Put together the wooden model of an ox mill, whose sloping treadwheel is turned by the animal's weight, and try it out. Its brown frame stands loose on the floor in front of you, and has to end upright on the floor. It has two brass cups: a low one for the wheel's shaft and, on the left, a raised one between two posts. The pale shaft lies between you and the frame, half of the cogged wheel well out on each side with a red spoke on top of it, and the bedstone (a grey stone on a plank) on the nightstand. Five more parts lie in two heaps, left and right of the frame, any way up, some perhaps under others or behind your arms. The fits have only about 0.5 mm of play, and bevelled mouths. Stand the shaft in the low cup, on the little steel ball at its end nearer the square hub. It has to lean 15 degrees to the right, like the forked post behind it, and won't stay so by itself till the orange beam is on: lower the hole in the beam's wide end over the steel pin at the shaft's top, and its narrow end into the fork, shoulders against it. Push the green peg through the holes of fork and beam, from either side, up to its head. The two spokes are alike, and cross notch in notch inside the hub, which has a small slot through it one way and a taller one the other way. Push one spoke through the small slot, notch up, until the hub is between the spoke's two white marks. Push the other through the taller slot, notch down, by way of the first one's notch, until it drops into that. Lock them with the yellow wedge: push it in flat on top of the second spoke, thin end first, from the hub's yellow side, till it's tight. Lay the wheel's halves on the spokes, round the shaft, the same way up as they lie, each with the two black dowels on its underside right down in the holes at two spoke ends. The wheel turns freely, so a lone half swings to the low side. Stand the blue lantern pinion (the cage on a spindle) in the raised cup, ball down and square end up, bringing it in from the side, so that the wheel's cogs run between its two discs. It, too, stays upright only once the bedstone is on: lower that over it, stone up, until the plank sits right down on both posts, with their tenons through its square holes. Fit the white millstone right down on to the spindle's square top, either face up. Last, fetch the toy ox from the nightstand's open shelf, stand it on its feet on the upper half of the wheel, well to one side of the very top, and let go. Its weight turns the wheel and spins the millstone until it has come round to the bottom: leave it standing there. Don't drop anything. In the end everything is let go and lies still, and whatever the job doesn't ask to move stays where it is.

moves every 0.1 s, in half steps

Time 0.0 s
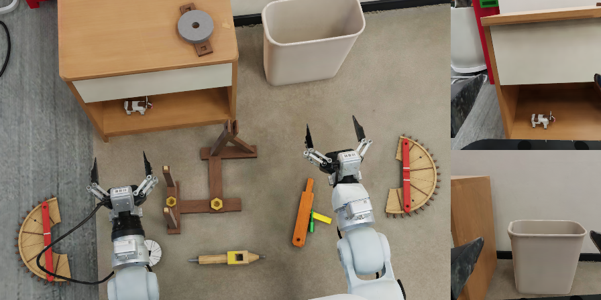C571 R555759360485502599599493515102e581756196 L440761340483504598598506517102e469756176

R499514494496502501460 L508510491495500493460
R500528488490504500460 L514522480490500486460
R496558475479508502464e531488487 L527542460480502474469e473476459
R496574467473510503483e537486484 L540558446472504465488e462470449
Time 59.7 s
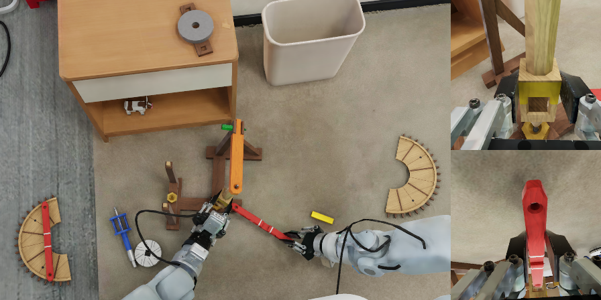C571 R537851309436573525451486414018e629717288 L499834335541536584584523450034e417751222

R486492508
R488492508
R488494508
R486494508
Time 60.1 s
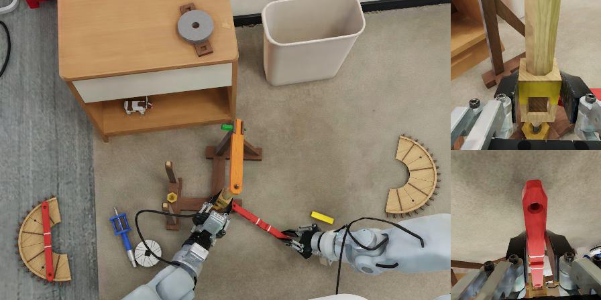C571 R535851309436572525451486414018e629717288 L499834335541536584584523450034e417751222

R486494508
R488494508
R484492511
R479488515
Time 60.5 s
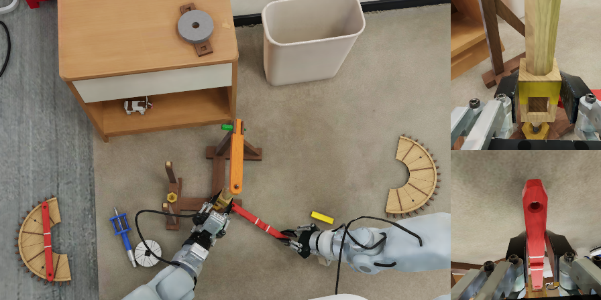C571 R535851309436573524451486414018e628717289 L499834335540536584584523450034e417751222

R479486517
R476484518
R479488515
R484492511
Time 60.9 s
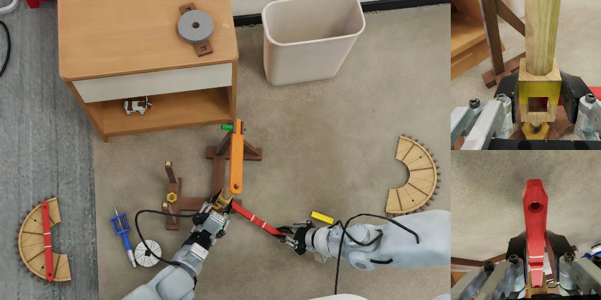C571 R531849312436573525451486414018e627717290 L499834335540536584584523450034e417751222

R484492511
R484492511
R481492513
R482492511
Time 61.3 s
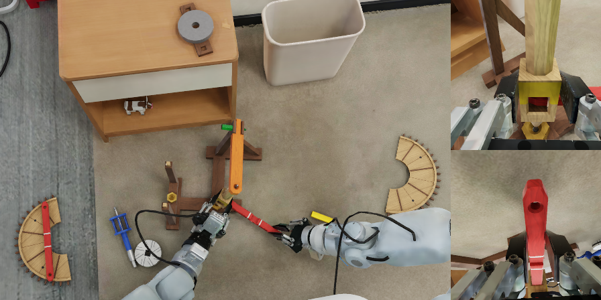C571 R529849313436572525451486414018e626717291 L499834335540536584584523450034e417751222

R484492511
R484492511
R482490511
R484490511
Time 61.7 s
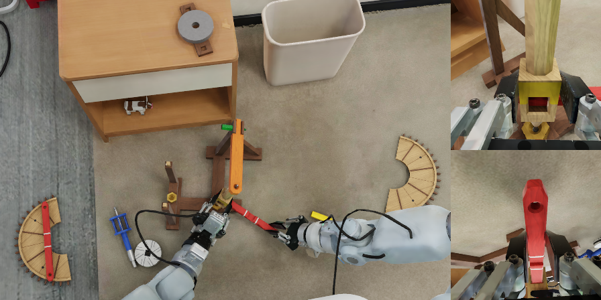C571 R527848315436573525451486414018e625718292 L499834335540536584584523450034e417751222

R484492511
R481492513
R481492513
R481492513
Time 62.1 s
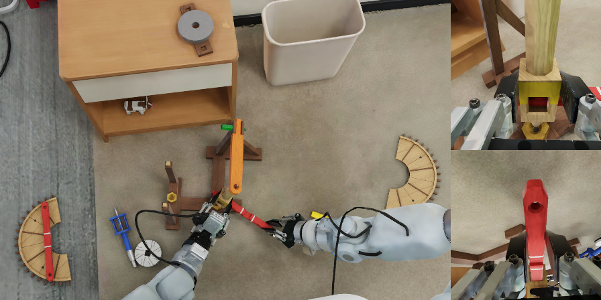C571 R524847316436573525451486414018e624718293 L499834335540536584584523450034e417751222

R483492513
R483492513
R484492511
R484492511
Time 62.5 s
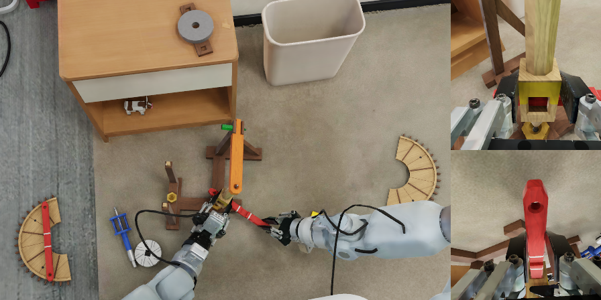C571 R522847317436573525451486414018e623718293 L499834335540536584584523450034e417751222

R481492513
R481492513
R481492513
R484492511
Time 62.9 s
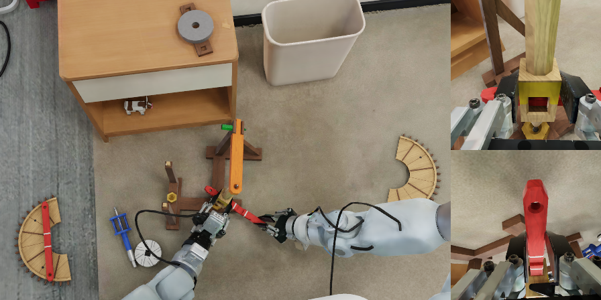C571 R519846319436573525451486414018e621718295 L499834335540536584584523450034e417751222

R484492511
R484492511
R481490513
R481490513
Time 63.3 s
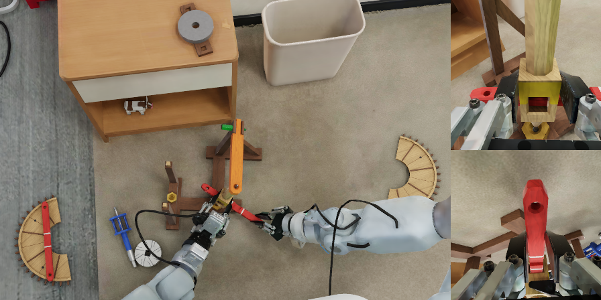C571 R517845320436573525451486414018e620719295 L499834335540536584584523450034e417751222

R481492513e498506498
R481492513e498506498
R482492511
R484492511
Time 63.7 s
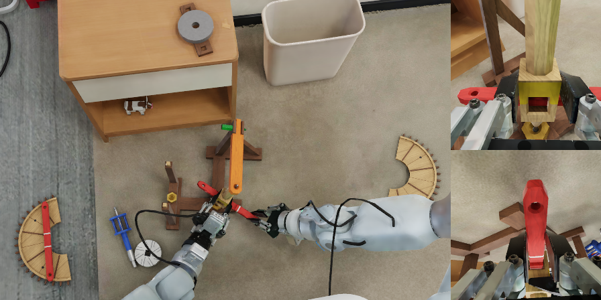C571 R514845322436573525451486414018e619720295 L499834335540536584584523450034e417751222

R484492511
R482490511
R482490511
R482492511
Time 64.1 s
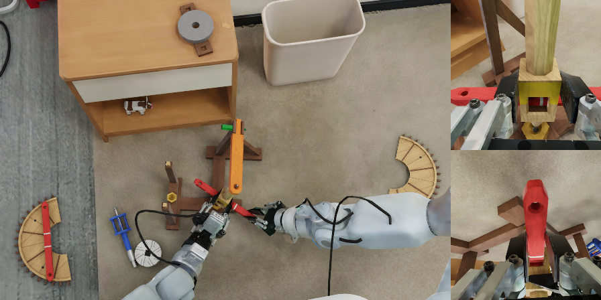C571 R512844323436573525451486414018e618720296 L499834335540536584584523450034e417751222

R482492511
R484492509
R486494510
R486494508
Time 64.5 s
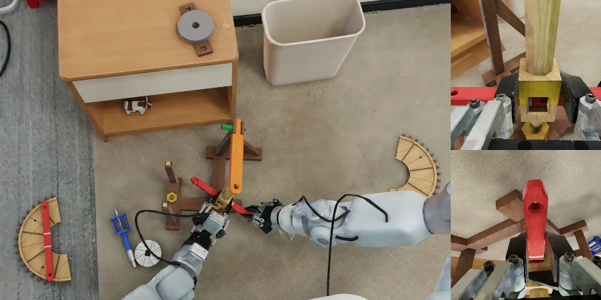C571 R510844325436572525451486414018e617720297 L499834335540536584584523450034e417751222

R486494508
R486496508
R489496506
R493496503
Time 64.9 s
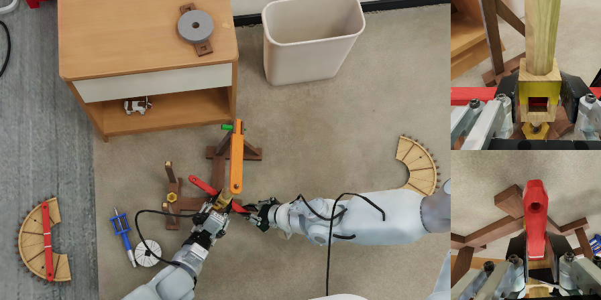C571 R508843326436572525451486414018e616720298 L499834335540536584584523450034e417751222

R498496502
R498496502
R498498502
R498498502
R498498502
R498498502
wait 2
R498498502500500502514
R498498502500500502514
R500500502500500500512
